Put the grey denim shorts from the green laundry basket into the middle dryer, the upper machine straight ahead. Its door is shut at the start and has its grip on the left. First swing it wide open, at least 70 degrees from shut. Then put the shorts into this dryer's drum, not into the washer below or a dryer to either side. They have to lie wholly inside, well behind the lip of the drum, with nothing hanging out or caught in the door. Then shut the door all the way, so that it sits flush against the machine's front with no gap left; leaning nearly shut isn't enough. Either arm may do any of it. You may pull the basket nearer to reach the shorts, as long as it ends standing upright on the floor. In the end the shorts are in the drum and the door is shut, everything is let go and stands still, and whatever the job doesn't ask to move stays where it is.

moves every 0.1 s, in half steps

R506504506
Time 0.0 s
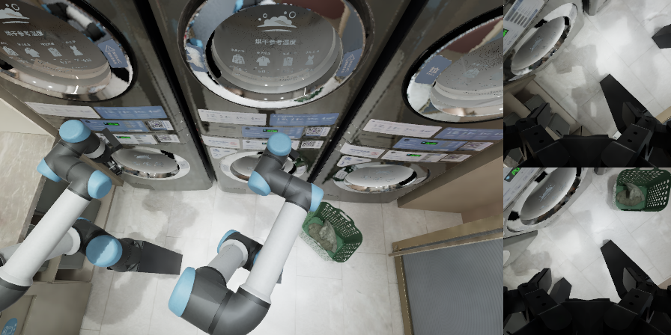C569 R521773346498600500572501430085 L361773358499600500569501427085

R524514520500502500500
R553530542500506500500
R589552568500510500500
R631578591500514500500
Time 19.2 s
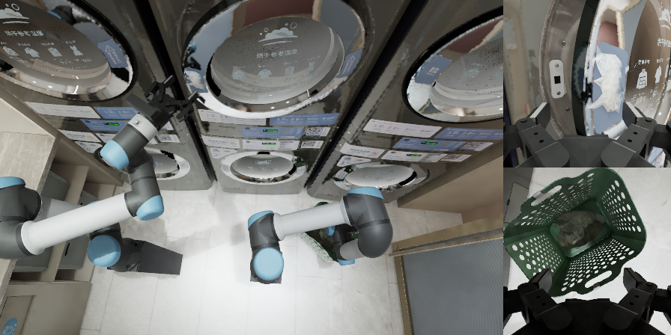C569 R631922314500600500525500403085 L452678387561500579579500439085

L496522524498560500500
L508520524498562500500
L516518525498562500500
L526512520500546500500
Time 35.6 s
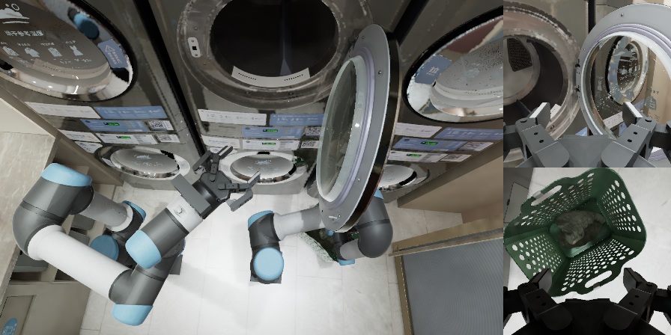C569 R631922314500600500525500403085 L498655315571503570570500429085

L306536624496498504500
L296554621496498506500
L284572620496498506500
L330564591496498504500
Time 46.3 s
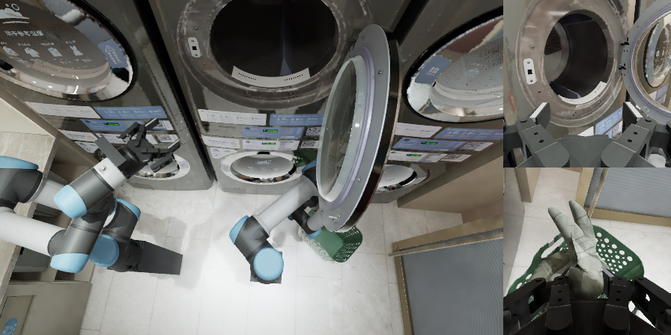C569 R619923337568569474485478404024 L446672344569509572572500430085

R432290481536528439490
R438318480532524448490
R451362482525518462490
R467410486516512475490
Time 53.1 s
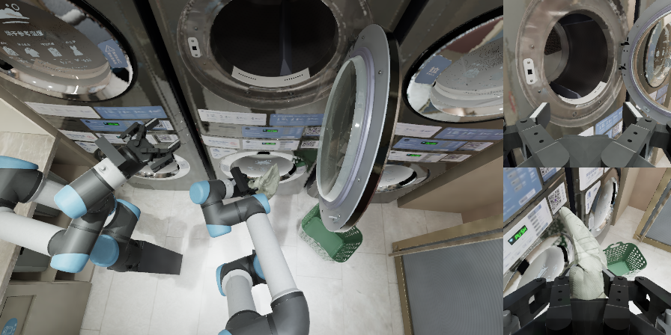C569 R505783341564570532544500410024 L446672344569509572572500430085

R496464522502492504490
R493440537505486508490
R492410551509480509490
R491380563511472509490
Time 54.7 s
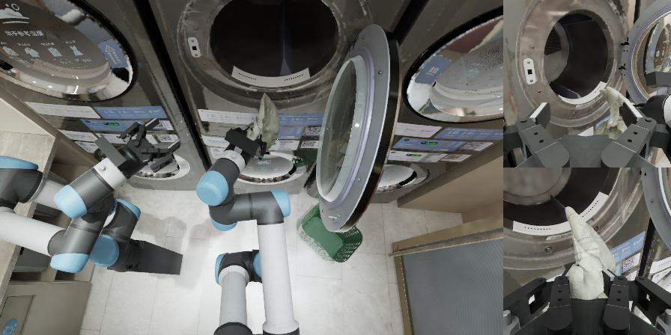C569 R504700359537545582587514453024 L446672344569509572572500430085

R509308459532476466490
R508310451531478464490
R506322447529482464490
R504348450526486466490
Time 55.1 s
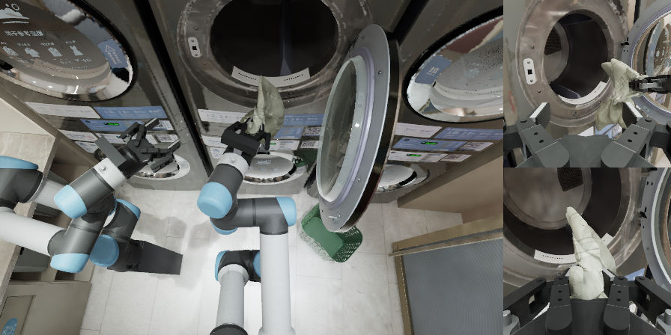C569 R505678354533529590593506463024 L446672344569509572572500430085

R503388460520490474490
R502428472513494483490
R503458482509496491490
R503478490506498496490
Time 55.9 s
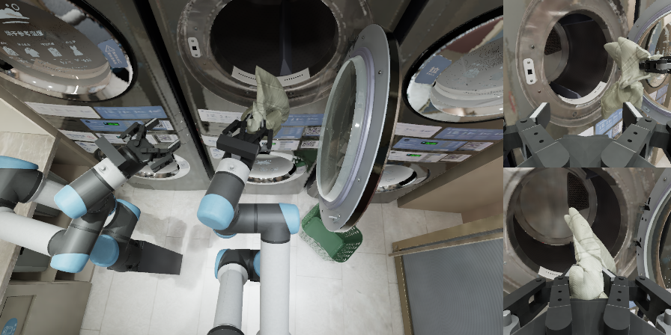C569 R505666349532519593595500467024 L446672344569509572572500430085

hold
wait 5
R501498510
R501486536
R504470578502500498490
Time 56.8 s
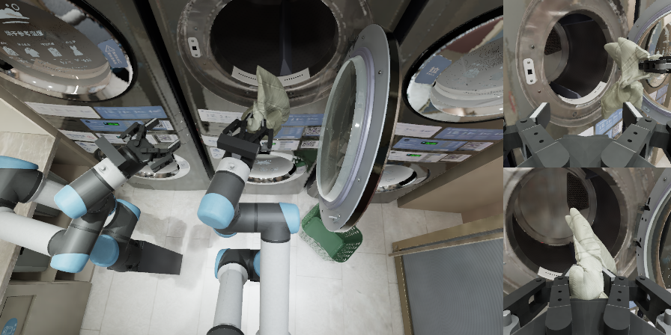C569 R505666351532519593594500467024 L446672344569509572572500430085

R505454630506502498490
R509442682508502497490
R515442732510502497490
R520450771512500497490
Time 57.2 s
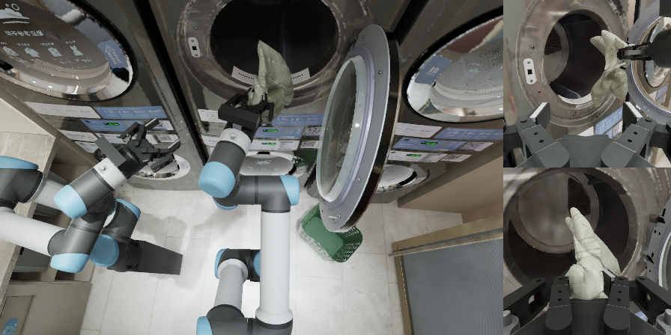C569 R506661370533516593594500467024 L446672344569509572572500430085

R516466719510500497490
R521482741512500497490
R527500757512500495490
R523504705510500495490
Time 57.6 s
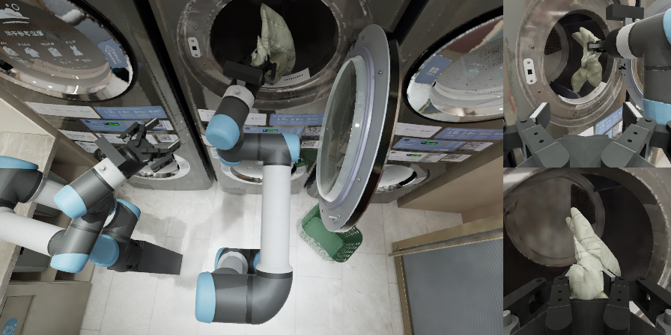C569 R508658396533512594594500467024 L446672344569509572572500430085

R526520725510500495490
R531538730510500495490
R533554740510500495490
R535566732510500497490
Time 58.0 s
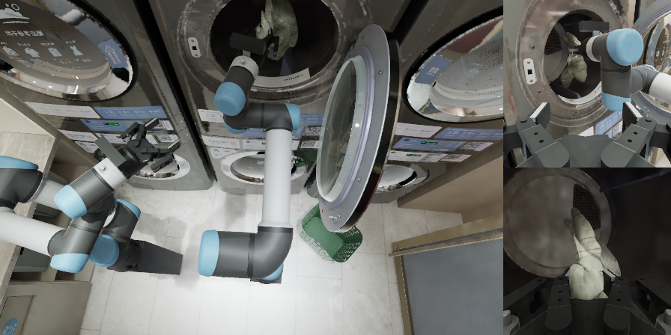C569 R512662428533508594594500467024 L446672344569509572572500430085

R533568700510502497490
R525556651508502497490
R517538599
R510522557
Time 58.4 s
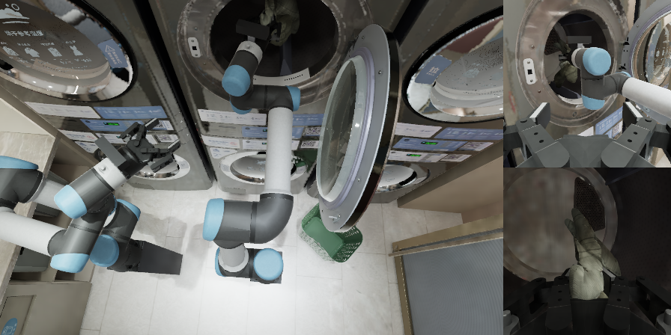C569 R515669446534505594594500466024 L446672344569509572572500430085

R506510530
R503504514
R503500508
R502498504
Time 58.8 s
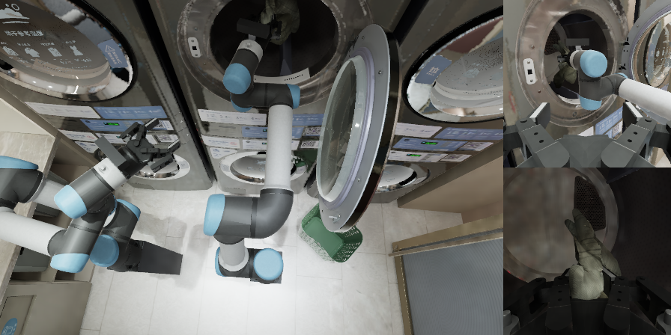C569 R515671450534504594594500466024 L446672344569509572572500430085

R502496502
hold
hold
hold
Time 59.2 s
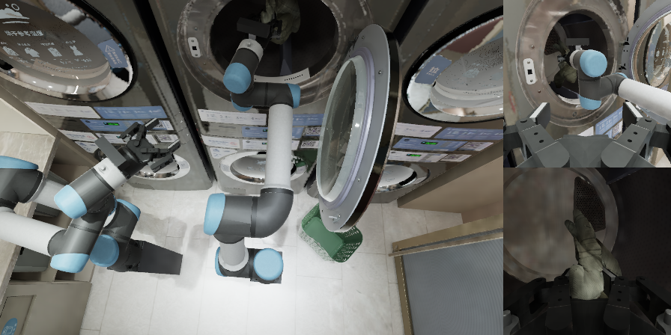C569 R516670450534504594594500466024 L446672344569509572572500430085

hold
R498504506498498500490
R498516528490496503490
R498532556480494503490
R496554588468492506490
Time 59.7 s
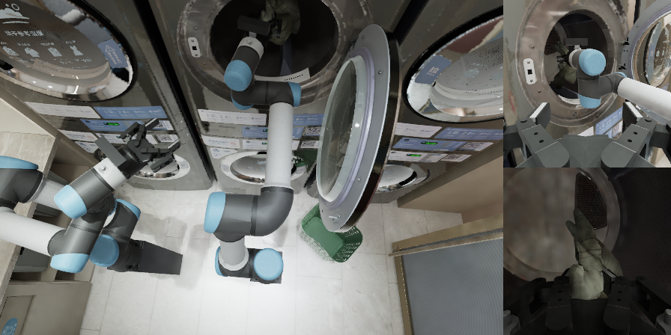C569 R516671453533507594594499467024 L446672344569509572572500430085

R496576617459490509490
R496598633449488512490
R494618639443486514490
R494632635439486516490
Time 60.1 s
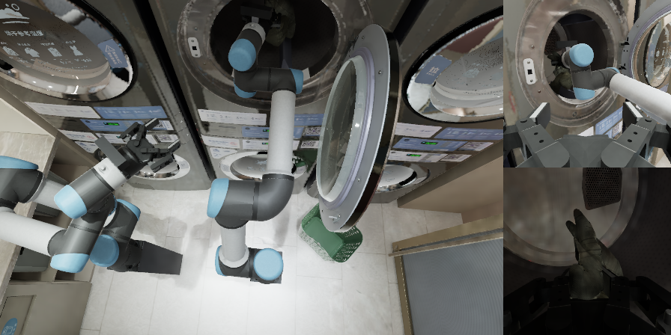C569 R515682468528527592596497472024 L446672344569509572572500430085

R493642623437486519490
R492642605439488520490
R492634583445490518490
R493616563453492517490
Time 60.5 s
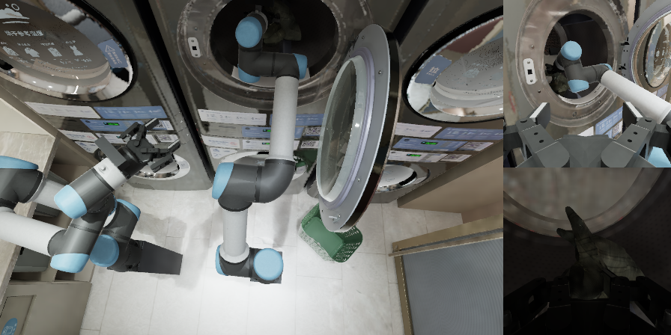C569 R515698482521550584597498477024 L446672344569509572572500430085

R493590543465494513490
R496562526477496510490
R497538514486498505490
R498524506492498503490
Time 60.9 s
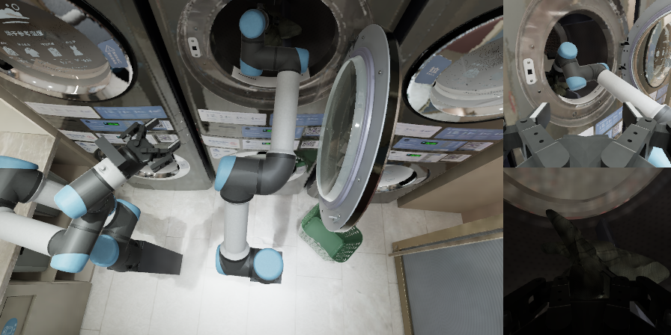C569 R514706486517560578598500479024 L446672344569509572572500430085

R500516504
R500512502
R500510502
R500508502
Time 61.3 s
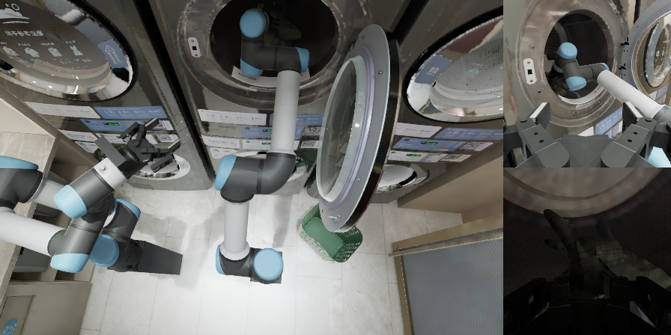C569 R514707486516561577598500480024 L446672344569509572572500430085

R500506500
hold
hold
hold
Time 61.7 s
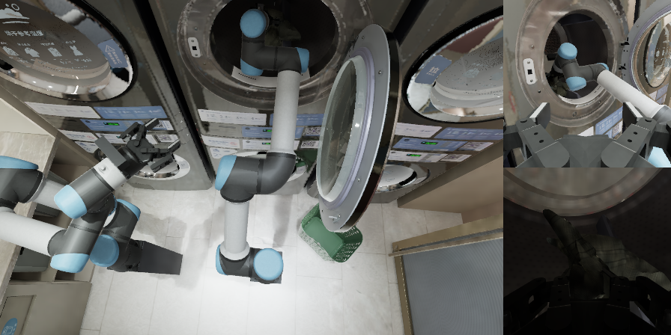C569 R514707486516562577598500480024 L446672344569509572572500430085

R500500500500500500540
R500500500500500500540
R500498500500500500540
R500498500500500500540
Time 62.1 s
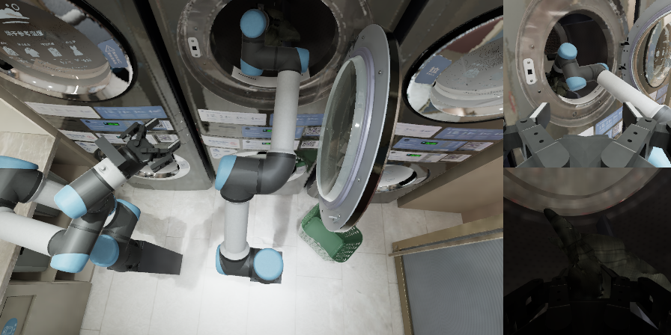C569 R514708486516562577598500480039 L446672344569509572572500430085

R500498500500500500540
R500498500500500500539
R498498500500500500523
R498498500500500500521
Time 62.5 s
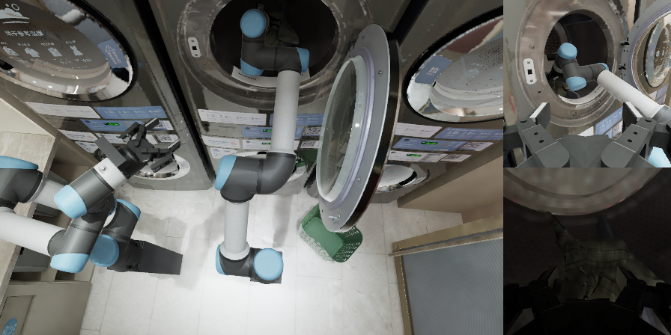C569 R514708486516562577598500480076 L446672344569509572572500430085

R500498500500500500515
hold
hold
hold
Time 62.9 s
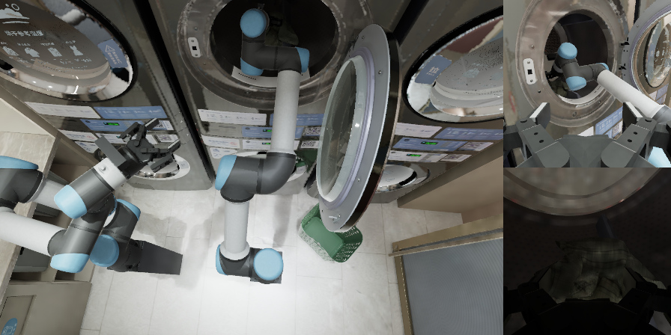C569 R514707486516562577598500480085 L446672344569509572572500430085

hold
hold
hold
hold
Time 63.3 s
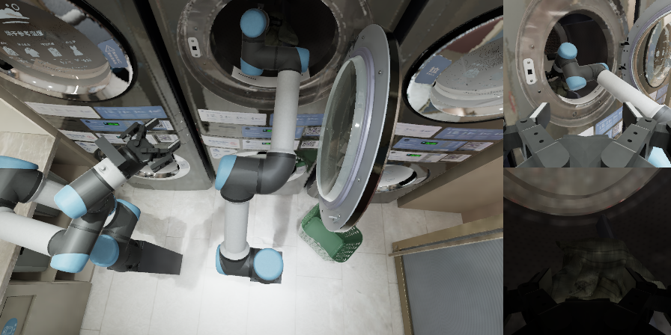C569 R514707486516562577598500480085 L446672344569509572572500430085

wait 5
R498498496
R497490482502502500500
R493480460
R489464431504506500500
R485450399504506498500
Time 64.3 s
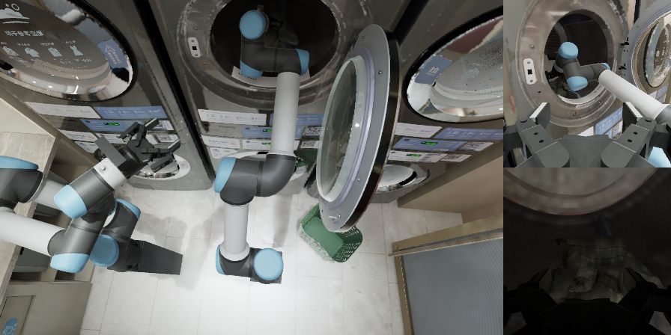C569 R514706482517562577598500479085 L446672344569509572572500430085

R480442365504508498500
R478438335506510498500
R476442305506510498500
R474450279508512497500
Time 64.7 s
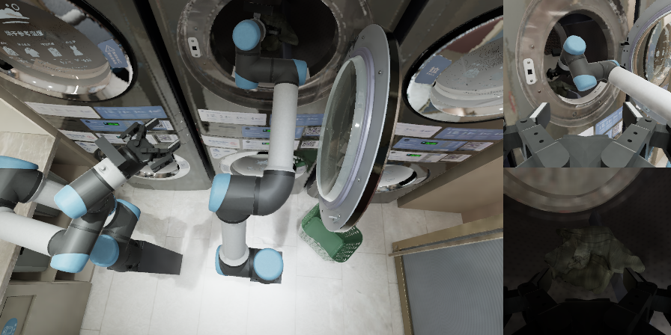C569 R512699464521560577597499475085 L446672344569509572572500430085

R474464255508512497500
R477484237510514497500
R481494293508510497500
R484510285508510497500
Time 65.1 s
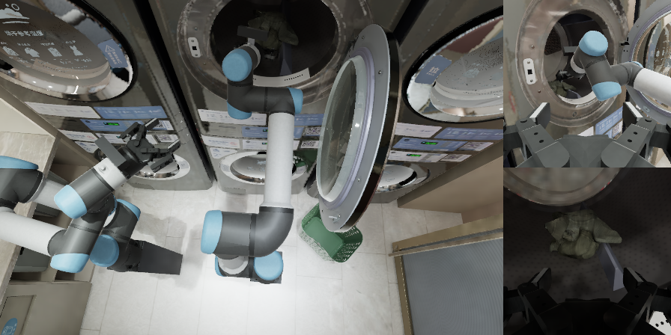C569 R509696436525557578595499470085 L446672344569509572572500430085

R486528278508512497500
R488548258508512497500
R490566246508512497500
R494558302508510497500
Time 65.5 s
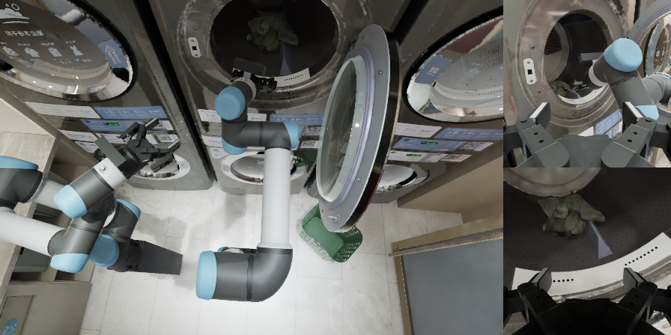C569 R508701409530555578594499465085 L446672344569509572572500430085

R496570308508510497500
R497580316508510499500
R499590316508510499500
R501596323506508500500
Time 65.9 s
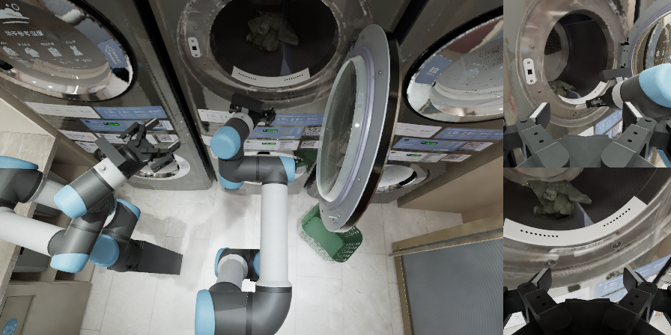C569 R508709389533553578592499462085 L446672344569509572572500430085

R501592344506508500500
R503582373504506500500
R501562408504504500500
R500542440
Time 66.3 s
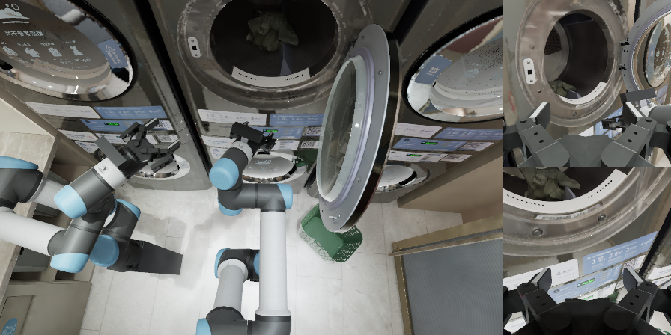C569 R508720371536551578591500458085 L446672344569509572572500430085

R499524464
R499512480
R499506490
R498504494
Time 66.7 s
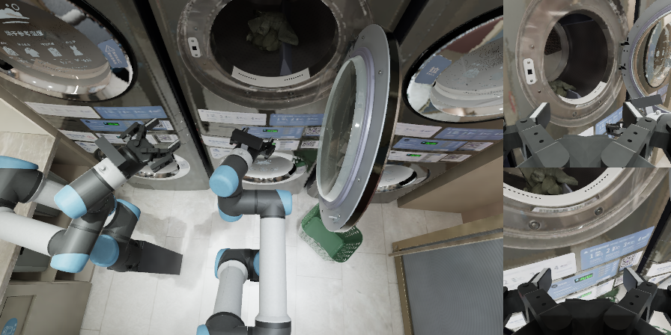C569 R508722368536550578591500458085 L446672344569509572572500430085

R498502496
hold
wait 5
R500506506
R495522520498502502500
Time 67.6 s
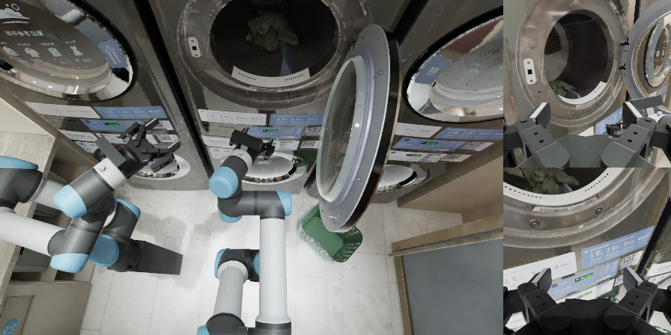C569 R508722367536550579591500458085 L446672344569509572572500430085

R489550543496502506500
R479586568493504511500
R469628593489506515500
R456670609485506517500
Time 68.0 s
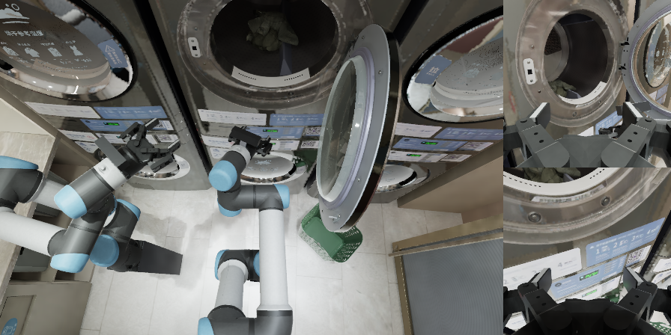C569 R506731375535553577590503457085 L446672344569509572572500430085

R443712620483508521500
R453676594485506517500
R442706590483508517500
R434740579481510519500
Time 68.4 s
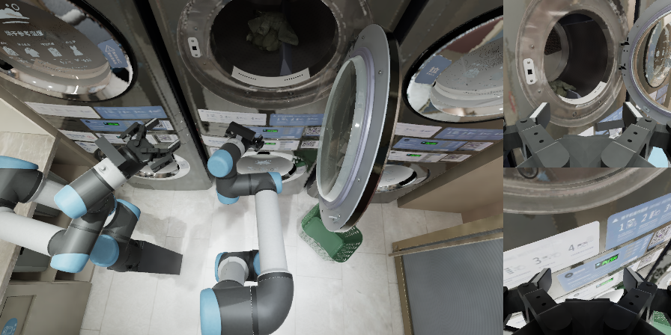C569 R500754387533561572588507454085 L446672344569509572572500430085

R444698560485510515500
R434738551483512515500
R426774533481514517500
R439724520485512513500
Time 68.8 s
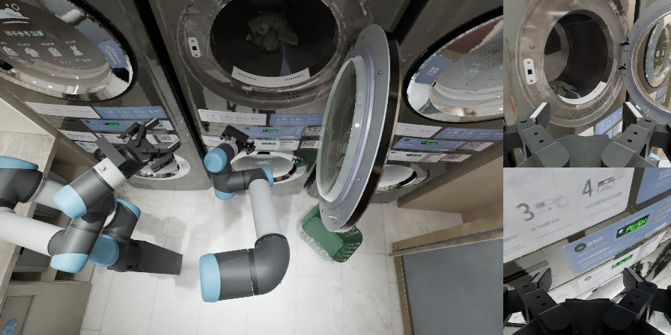C569 R492782394532568566586510449085 L446672344569509572572500430085

R432762501483514513500
R430788473481516513500
R444734472483512509500
R442760446481514509500
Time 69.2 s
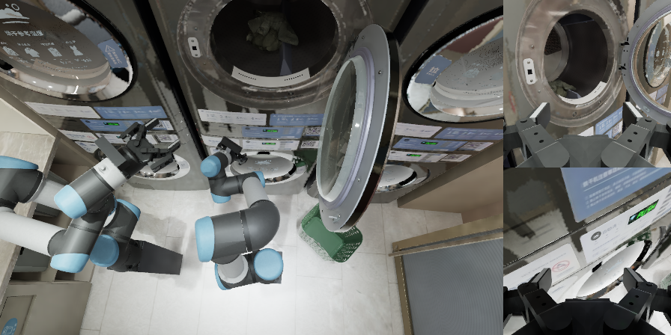C569 R484810394531573560582511444085 L446672344569509572572500430085

R446776418481516509500
R459720427484514507500
R463736400484516507500
R471740376482518505500
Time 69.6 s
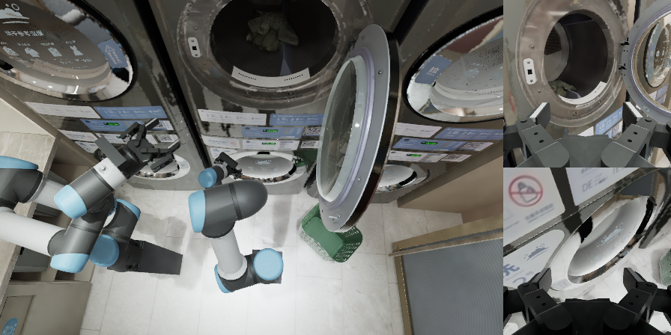C569 R478843384532579552578509438085 L446672344569509572572500430085

R478688395486514503500
R485696373486514501500
R494690358486514501500
R503690341486516499500
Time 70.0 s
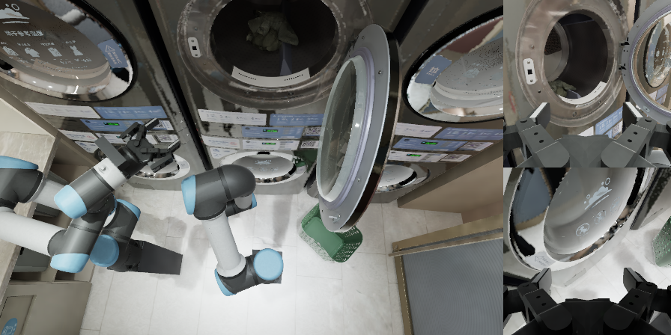C569 R475867370534582545574506433085 L446672344569509572572500430085

R510680333486516499500
R518658338488516497500
R521630354490514497500
R521600380492512497500
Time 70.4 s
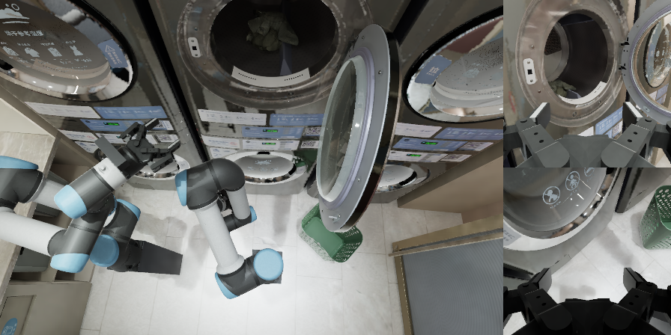C569 R477887351537584538569502428085 L446672344569509572572500430085

R518570410494508498500
R514544443496504498500
R508524465
R505514482
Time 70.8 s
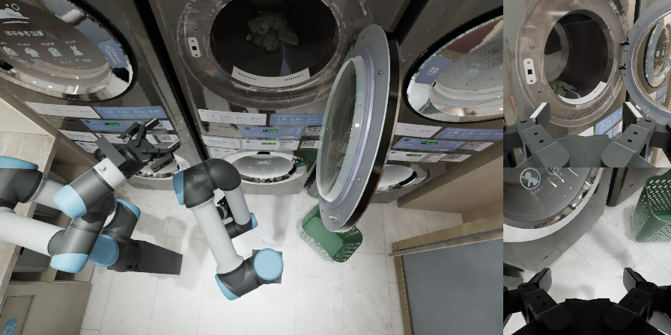C569 R478893343539585536567501426085 L446672344569509572572500430085

R503508490
R502504494
R502504496
hold
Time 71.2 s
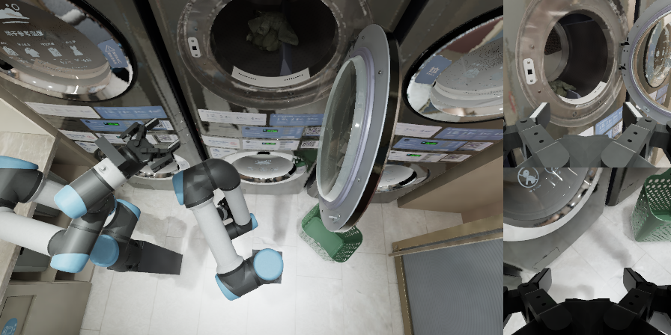C569 R479894342539585536567500426085 L446672344569509572572500430085

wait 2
L504498498
L514492495504500504500
L531484488511500507500
L553474478517502513500
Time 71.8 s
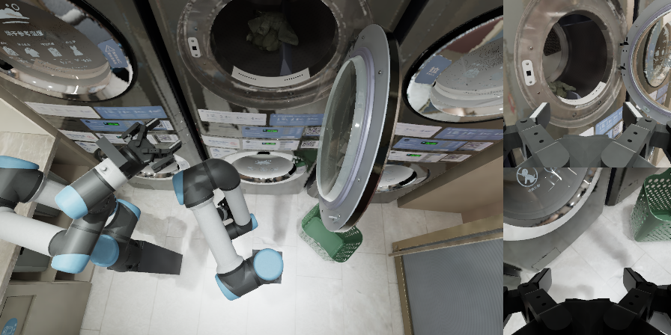C569 R479894341539585536567500426085 L447671344569509572572502430085

L576464466524504520500
L599456455530506526500
L622452443534506532500
L641450432541508535500
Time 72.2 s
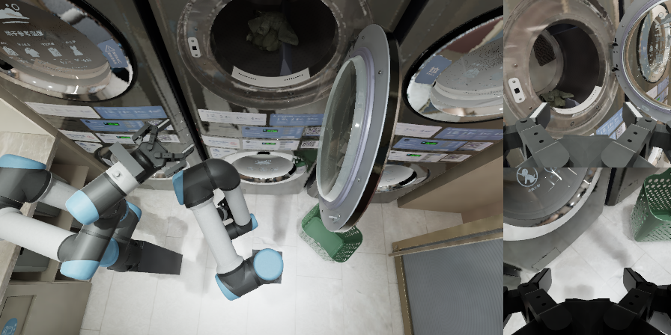C569 R479894341539585536567500426085 L458666339570508571569517430085

L661450420545508539500
L678456407549508543500
L691462394553510546500
L700472383558510550500
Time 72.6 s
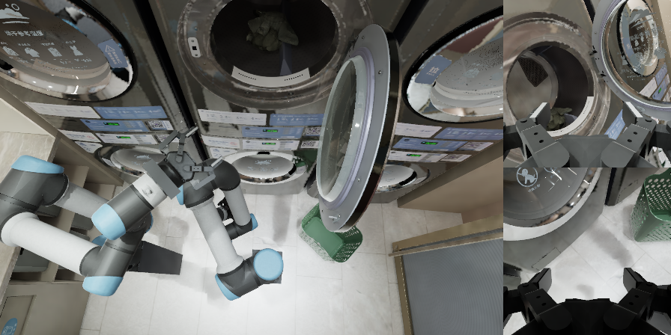C569 R479894341539585536567500426085 L479661328571506570561543434085

L707486371560510552500
L710500360562508552500
L712514352562508552500
L709530344562508552500
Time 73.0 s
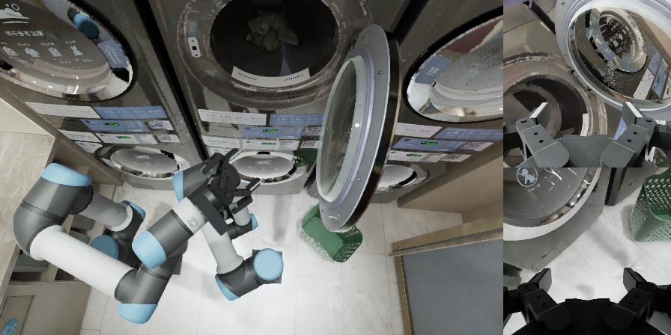C569 R479894341539585536567500426085 L504660312573504568547570446085

L658528380547506539500
L651538377547506539500
L647550373547506539500
L652562363551506540500
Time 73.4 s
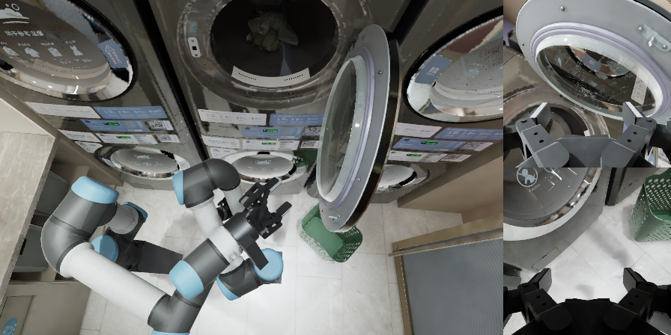C569 R479894341539585536567500426085 L524664297574503567531587462085

L652574355553506542500
L646582355551504540500
L632586362549504539500
L617586371545504535500
